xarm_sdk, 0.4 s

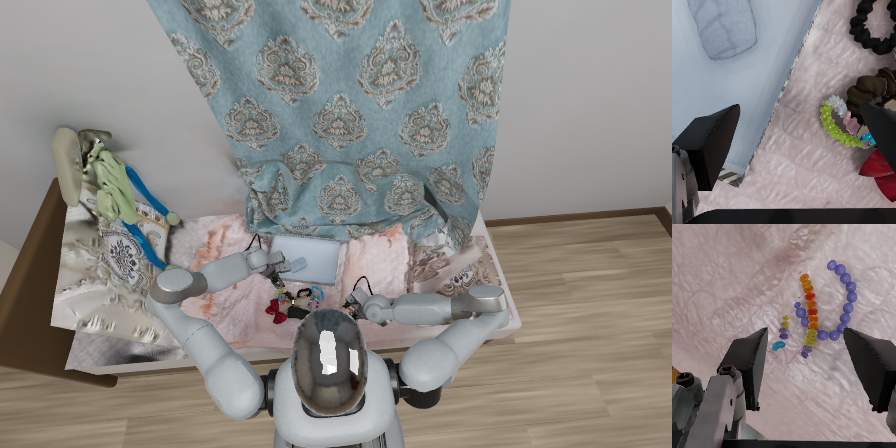R 338 -106 72, 27 21 -94, 61 -79 0, 51. L 512 198 87, 13 -21 -97, -97 -23 -8, 80. Camera -99 -12 1493, 53 -3 -85, -8 -100 -1
right.set_servo_cartesian([337.9, -105.7, 72.0, 180.0, -20.2, 37.6])
right.set_gripper_position(439)
left.set_servo_cartesian([511.6, 197.9, 87.2, -175.0, -13.5, -78.1])
left.set_gripper_position(687)

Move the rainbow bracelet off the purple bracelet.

right.set_servo_cartesian([336.8, -106.0, 71.5, 180.2, -20.1, 37.3])
right.set_gripper_position(433)
left.set_servo_cartesian([421.5, 233.8, 75.7, -172.6, -6.8, -90.8])
left.set_gripper_position(824)
